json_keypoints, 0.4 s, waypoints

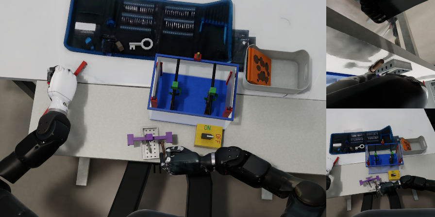R 331 44 28, 39 62 -68, -79 61 10, 14, tips -33 91 166, -35 131 177, -33 94 115, -52 95 112, -70 99 108. L 475 412 99, 40 62 -67, 90 -41 16, 31, tips 4 90 164, 5 144 177, 14 99 111, 32 102 111, 50 107 111. Camera 145 10 1279, 25 5 -97, 20 -98 0
{"right": {"points": [284.0, -30.3, 109.7, 344.2, 33.3, 25.9, 317.0, 54.1, 29.2], "thumb": [-32.9, 91.0, 166.4], "index": [-35.5, 131.3, 176.8], "middle": [-33.2, 93.6, 115.2], "ring": [-51.9, 94.6, 112.5], "little": [-70.2, 98.5, 108.4]}, "left": {"points": [427.2, 337.4, 179.9, 498.2, 401.7, 103.1, 452.1, 422.5, 95.1], "thumb": [3.5, 89.8, 164.1], "index": [5.4, 143.5, 177.5], "middle": [13.6, 99.2, 111.5], "ring": [32.1, 102.4, 110.9], "little": [49.6, 107.1, 110.5]}}

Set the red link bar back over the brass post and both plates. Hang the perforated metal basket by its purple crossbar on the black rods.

{"right": {"points": [284.1, -30.3, 109.8, 346.7, 31.3, 25.5, 314.8, 55.8, 29.4], "thumb": [-32.8, 91.4, 166.3], "index": [-35.4, 130.7, 176.7]}, "left": {"points": [455.5, 343.3, 173.0, 511.0, 413.6, 87.8, 456.0, 433.3, 88.3], "thumb": [3.5, 90.3, 164.0]}}
